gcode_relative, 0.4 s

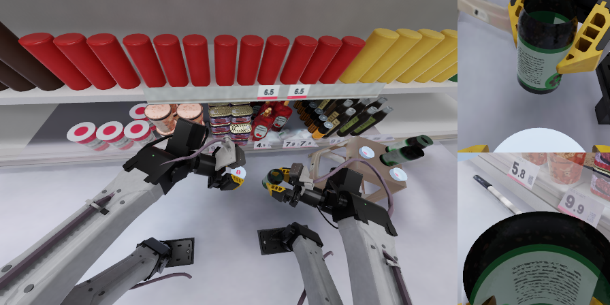R 191 -164 159, 58 76 -31, 79 -61 -3, 42. L 208 -47 203, -10 -88 -46, -99 5 12, 46. Camera 77 11 572, 48 -8 -87, -9 -100 4

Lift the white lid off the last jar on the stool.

T1 G91 G1 X14.1 Y-44.2 Z22.0 A0.8 B0.1 C-16.3 S31.8
T2 G91 G1 X6.6 Y-9.7 Z7.8 A-1.7 B9.0 C2.0 S33.5
